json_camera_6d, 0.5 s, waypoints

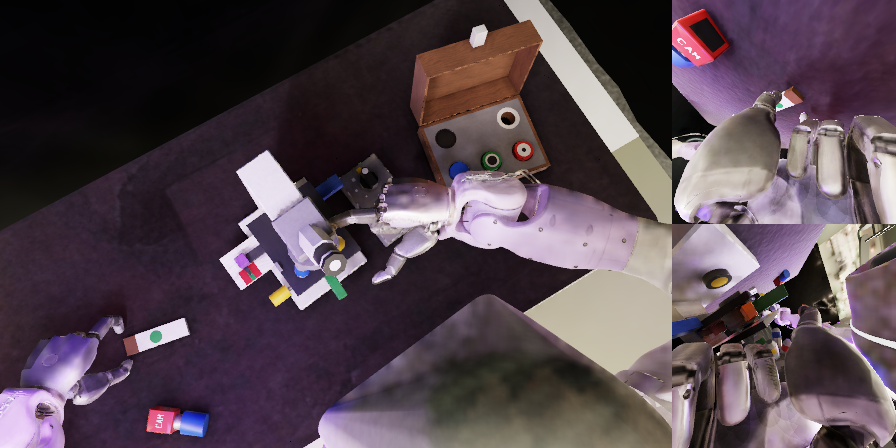R 32 44 824, -68 62 38, 69 72 6, 88, tips -68 -43 199, -68 -144 199, -28 -76 100, -9 -79 93, 10 -87 83. L -366 210 895, 24 11 96, -32 -93 19, 47, tips -55 68 199, -53 125 199, -23 75 103, -3 77 97, 16 85 87. Camera 952, 0 -20 -98
{"right": {"position": [0.032, 0.044, 0.824], "rotation": [0.241, -0.305, 0.921, 0.689, 0.722, 0.058], "gripper": 0.088, "thumb": [-0.068, -0.043, 0.199], "index": [-0.068, -0.144, 0.199], "middle": [-0.028, -0.076, 0.100], "ring": [-0.009, -0.079, 0.093], "little": [0.010, -0.087, 0.083]}, "left": {"position": [-0.366, 0.210, 0.895], "rotation": [-0.914, 0.359, 0.188, -0.325, -0.927, 0.190], "gripper": 0.047, "thumb": [-0.055, 0.068, 0.199], "index": [-0.053, 0.125, 0.199], "middle": [-0.023, 0.075, 0.103], "ring": [-0.003, 0.077, 0.097], "little": [0.016, 0.085, 0.087]}}

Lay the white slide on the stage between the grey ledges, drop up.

{"right": {"position": [0.043, 0.060, 0.815], "rotation": [0.241, -0.303, 0.922, 0.689, 0.723, 0.058], "gripper": 0.090, "thumb": [-0.068, -0.044, 0.199], "index": [-0.067, -0.143, 0.199], "middle": [-0.028, -0.076, 0.100], "ring": [-0.009, -0.079, 0.093], "little": [0.009, -0.087, 0.083]}, "left": {"position": [-0.366, 0.209, 0.895], "rotation": [-0.914, 0.359, 0.188, -0.324, -0.927, 0.190], "gripper": 0.049, "thumb": [-0.055, 0.068, 0.199], "index": [-0.052, 0.124, 0.199], "middle": [-0.023, 0.075, 0.103], "ring": [-0.003, 0.077, 0.097], "little": [0.016, 0.085, 0.087]}}
